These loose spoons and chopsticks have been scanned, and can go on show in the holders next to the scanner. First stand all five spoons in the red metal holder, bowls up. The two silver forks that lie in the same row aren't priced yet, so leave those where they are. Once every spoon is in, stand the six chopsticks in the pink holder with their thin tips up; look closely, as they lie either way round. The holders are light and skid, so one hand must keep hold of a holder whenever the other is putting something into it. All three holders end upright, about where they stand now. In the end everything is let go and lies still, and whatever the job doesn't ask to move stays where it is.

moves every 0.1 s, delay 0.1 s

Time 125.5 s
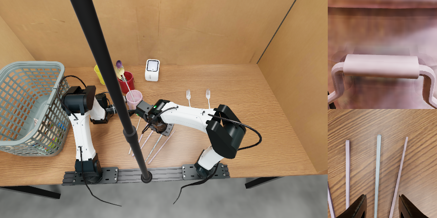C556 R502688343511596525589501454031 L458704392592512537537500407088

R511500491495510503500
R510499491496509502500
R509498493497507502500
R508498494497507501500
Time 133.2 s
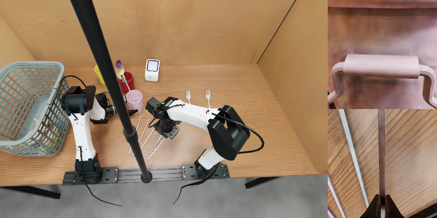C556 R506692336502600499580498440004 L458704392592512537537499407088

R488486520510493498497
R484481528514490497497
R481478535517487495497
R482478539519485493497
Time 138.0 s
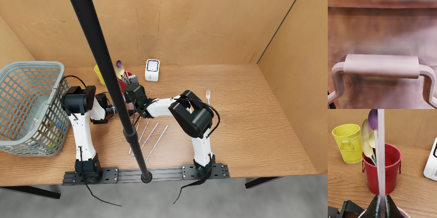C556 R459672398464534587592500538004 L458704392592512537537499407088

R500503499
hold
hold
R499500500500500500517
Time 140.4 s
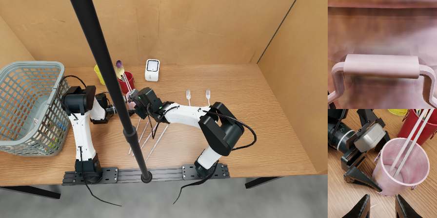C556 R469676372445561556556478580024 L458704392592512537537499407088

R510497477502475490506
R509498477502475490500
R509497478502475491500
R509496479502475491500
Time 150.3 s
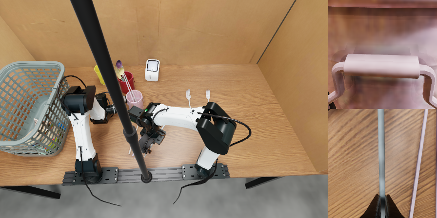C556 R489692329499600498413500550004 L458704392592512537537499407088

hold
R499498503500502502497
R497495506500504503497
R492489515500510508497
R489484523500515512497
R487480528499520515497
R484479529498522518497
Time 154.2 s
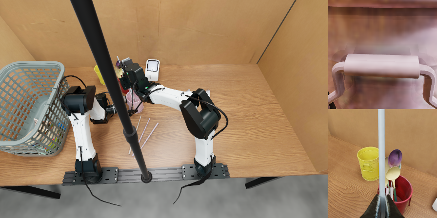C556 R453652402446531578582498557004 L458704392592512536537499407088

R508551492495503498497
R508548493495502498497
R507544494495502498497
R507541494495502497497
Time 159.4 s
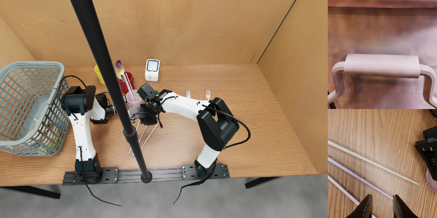C556 R473684352453588504473481594020 L458704392592512536537499407088

R493495480503472494500
R494496482503473493500
R495497482503473492500
R495498483503473492500
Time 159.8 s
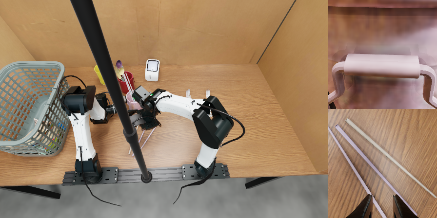C556 R474686344465593492448488584020 L458704392592512536537499407088

R495499484503474492500
R495498487504476493500
R495497491503480495500
R496496494503483497500
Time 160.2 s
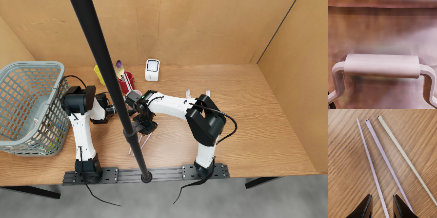C556 R474689338479597485428495570020 L458704392592512536537499407088

R496496495502486498500
R495496494502487498500
R494495494502488498500
R494495496501490499500
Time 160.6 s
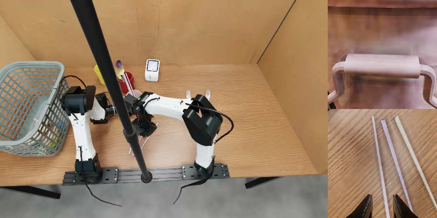C556 R475690334487598484419499559020 L458704392592512536537499407088

R495495496501490499500
R495495496501490498500
R494494497501492499500
R493494500501494501500
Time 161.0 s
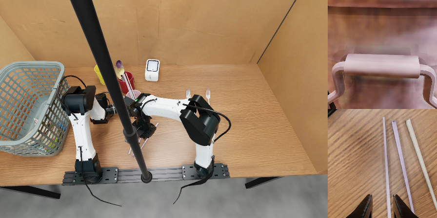C556 R476691333492598483416502554020 L458704392592512536537499407088

R494493501501496502500
R494493501501496502500
R494493501500497502500
R494493500500497502500
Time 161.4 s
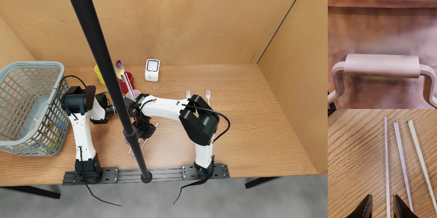C556 R475691333492598484415502553020 L458704392592512536537499407088

R494494500500498502500
R496497499
R498498499
hold
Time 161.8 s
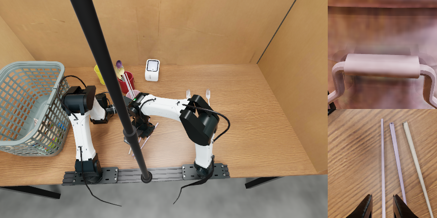C556 R474689333491598485414500551020 L458704392592512536537499407088

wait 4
R500508499502500499500
R500517500504499497500
R503531500507500494500
R510542500509500491500
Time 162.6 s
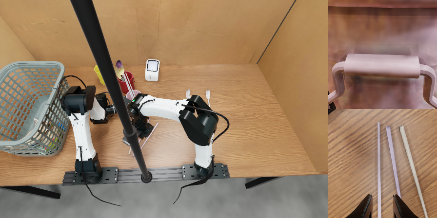C556 R472690333490598486413498549020 L458704392592512536537499407088

R516543500509502489500
R516532501507503490500
R515526502506503492500
R513524503505503494500
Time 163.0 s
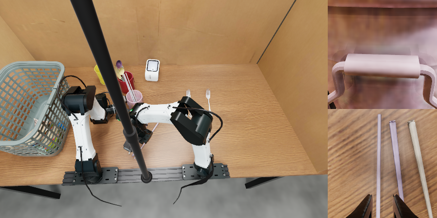C556 R472701332495600493412499547020 L458704392592512536537499407088

R513524501504503494500
R514522500503503494500
R513519500503502494500
R512517500503502495500
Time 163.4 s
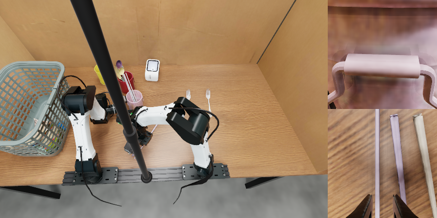C556 R472706332497600495412499548020 L458704392592512536537499407088

R512514500503502495500
R513514500502502495500
R512515500502502496500
R512516500502502496500
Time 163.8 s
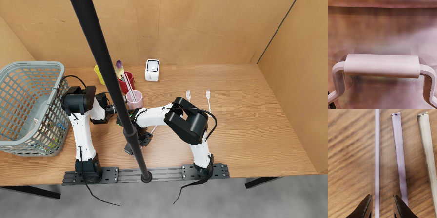C556 R472708332497600496412499547020 L458704392592512536537499407088

R513514499501502496500
R513511500501502496500
R512509500502502496500
R512508500502502496500
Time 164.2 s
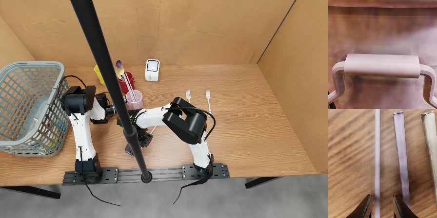C556 R472710332497600496412499547020 L458704392592512536537499407088

R512508500502503496500
R512508500501503496500
R509506501501502497500
R505503501
R505503501
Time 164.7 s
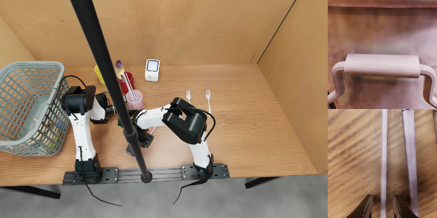C556 R474711332499600496413501548020 L458704392592512536537499407088

R505503501
R505503501
R505503501
R505503501
R505503501
R505503501
R505503501
R505503501
R505503501501500498480
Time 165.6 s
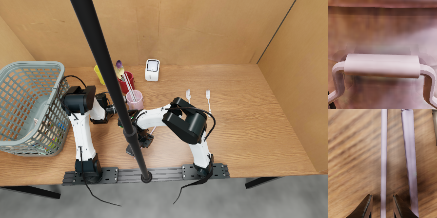C556 R474711332499600496413501549020 L458704392592512536537499407088

R505503501501500498480
R506503499
R506503499
R506503499
R506497499
R506492499
R504479500
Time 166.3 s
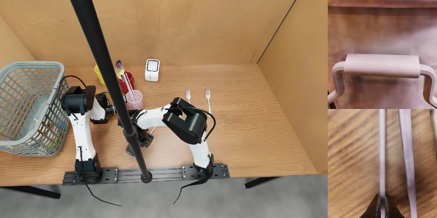C556 R474711332499600497413500549004 L458704392592512536537499407088

R501466501
R492446505502500504497
R482430510504500509497
R478442511505500511497
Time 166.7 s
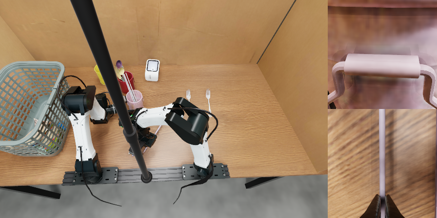C556 R480705330509599494413511549004 L459704392592512536537499407088

R481463509504500510497
R487480505502500506497
R490484504501500505497
R489484504502500506497
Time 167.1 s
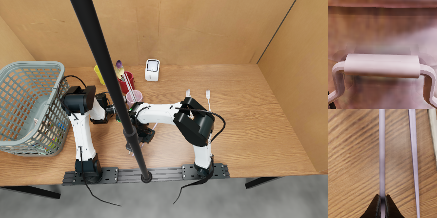C556 R477697332505600496413506549004 L459704392592512536537499407088

R488484505502500506497
R490486504501500505497
R493489502501500504497
R497493501
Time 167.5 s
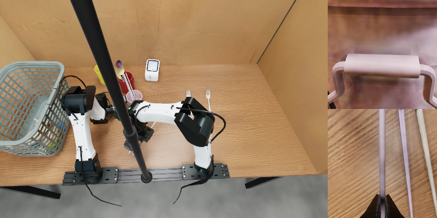C556 R475694333501600498413502549004 L459704392592512536537499407088

R499497500
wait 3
R499497503500502502497
R498494506500504504497
R494486513500510508497
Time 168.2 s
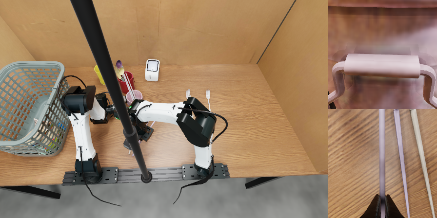C556 R475692333500600499413500550004 L459704392592512536537499407088

R492479520499515513497
R490474526499519516497
R489472527498520517497
R487472526498521518497
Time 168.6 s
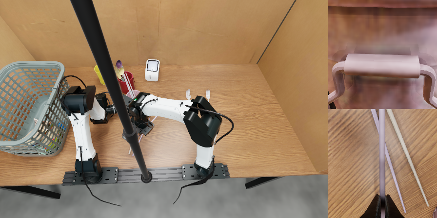C556 R473684341486599501423489563004 L459704392592512536537499407088

R487473525497521518497
R487473525497521518497
R487472526497522518497
R488472526497522518497
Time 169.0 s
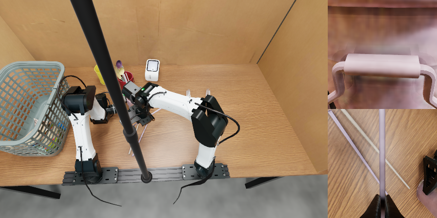C556 R470677349471596505439478577004 L459704392592512536537499407088

R488471526497522518497
R488470527497522519497
R488470527497522519497
R489470527496522519497
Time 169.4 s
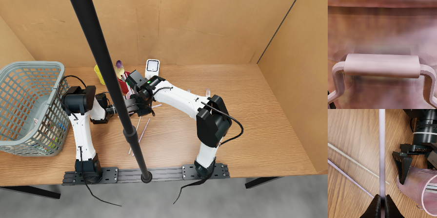C556 R466667360454588514466468589004 L459704392592512536537499407088

R490471527496522519497
R490473528496522519497
R491476527496522519497
R491481527496522518497
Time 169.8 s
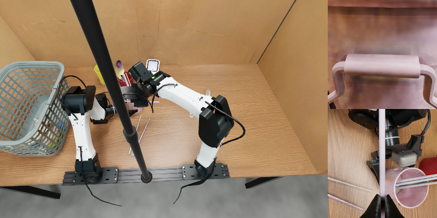C556 R463659368444579524490465593004 L459704392592512536537499407088

R492485527496522518497
R493490528496522518497
R496496528495523517497
R500505528493524515497
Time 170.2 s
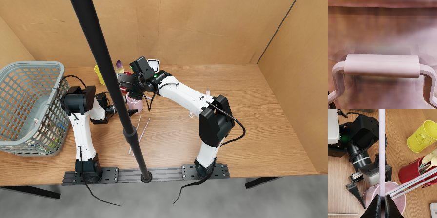C556 R457649379432563538519465592004 L459704392592512536537499407088

R501511528492524514497
R501513530492525513497
R501517532492525513497
R500522533491525512497
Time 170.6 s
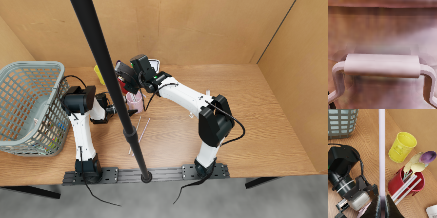C556 R455643386430550551542471586004 L459704392592512536537499407088

R500525533491525512497
R499523533491525513497
R499519534492525514497
R499517533493525514497
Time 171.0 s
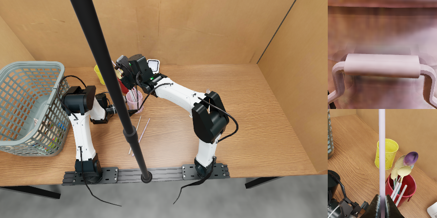C556 R453644396436541565566485574004 L459704392592512536537499407088

R497513532495524514497
R498519522497520512497
R500529512498516510497
R505546501497511505497
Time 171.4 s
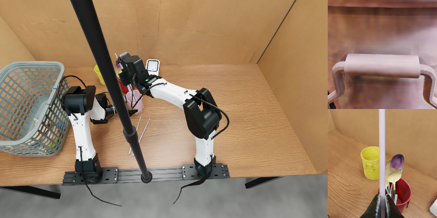C556 R452644403443533575579497561004 L459704392592512536537499407088

R509567492494507499497
R509569489493504496497
R508561489494503496497
R506552490496502496497
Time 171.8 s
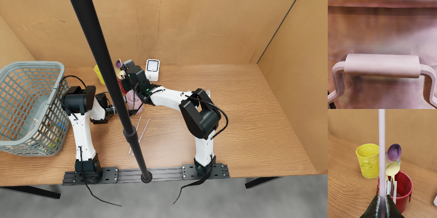C556 R454655402446531578583501556004 L459704392592512536537499407088

R506549491496502496497
R505546492496502496497
R504544492495502496497
R504540493495502496497
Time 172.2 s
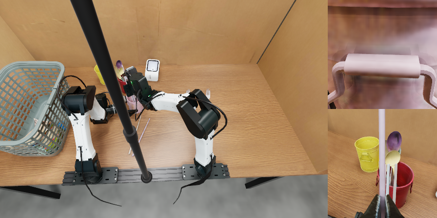C556 R456661400446531579583501556004 L459704392592512536537499407088

R504537493496502496497
R504535494497502496497
R504536493496502496497
R504537493496501496497
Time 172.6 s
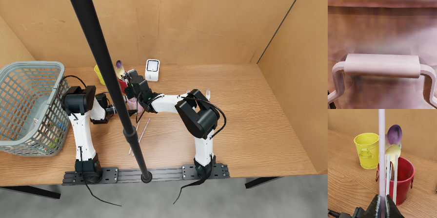C556 R456664399447531579583501556004 L459704392592512536537499407088

R504536493496501496497
R504533494496501496497
R503530495496501496497
R503528495496501496497
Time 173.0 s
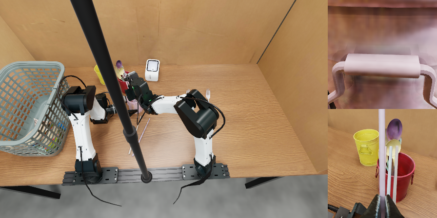C556 R457667398447531579583501556004 L459704392592512536537499407088

R502527496496501496497
R502527496496501496497
R502527496496501496497
R503523496497501497497
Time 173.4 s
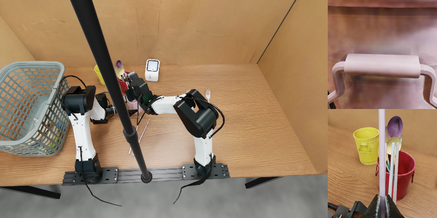C556 R457669398447533578583501556004 L459704392592512536537499407088

R502514497
R501504499
hold
hold
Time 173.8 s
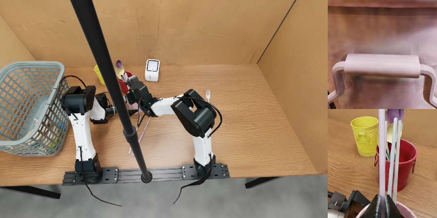C556 R457674397448536578583500555004 L459704392592512536537499407088

hold
R500500500500500500517
R500500500500500500517
R500500500500500500511
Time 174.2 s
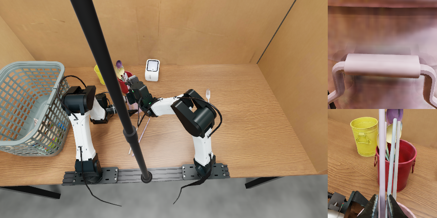C556 R457674397449536578584500555014 L459704392592512536537499407088

hold
hold
hold
R503496495499500499500
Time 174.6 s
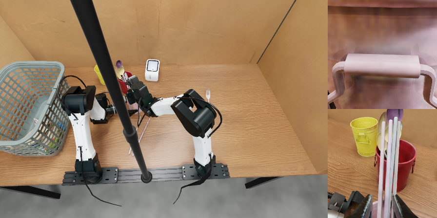C556 R457674397449536578584500555020 L459704392592512536537499407088

R507491489498500498500
R513484479494502497500
R516470472493504499500
R514465473493508503505
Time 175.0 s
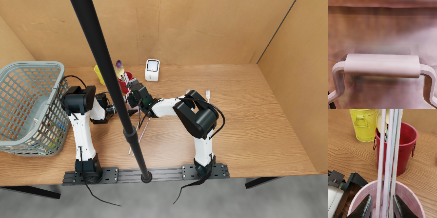C556 R460677392452546575584498555020 L459704392592512536537499407088

R513475476491512504505
R512491479487516503506
R509494482486518503500
R505485487488520506500
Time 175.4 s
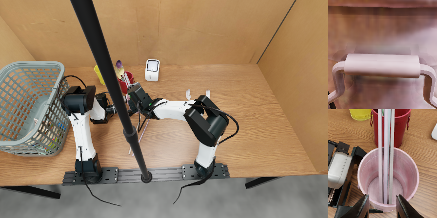C556 R466678381464562570589500546027 L459704392592512536537499407088

R502480490490521508500
R503484490489521508500
R502489488488521507500
R501493488488521506500
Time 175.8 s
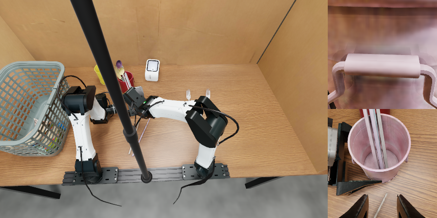C556 R470680373480576562597504526028 L459704392592512536537499407088

R500497487487521506500
R500499487487521505500
R499499486486521506500
R497500485486520506500
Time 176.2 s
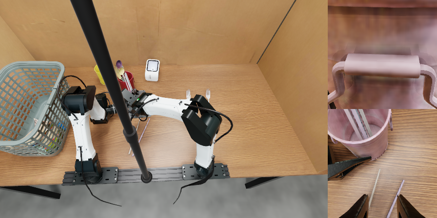C556 R473683367494585552600502507028 L459704392592512536537499407088

R496502483485520506500
R495503482485519506500
R494503483486517506500
R493500487488514507500
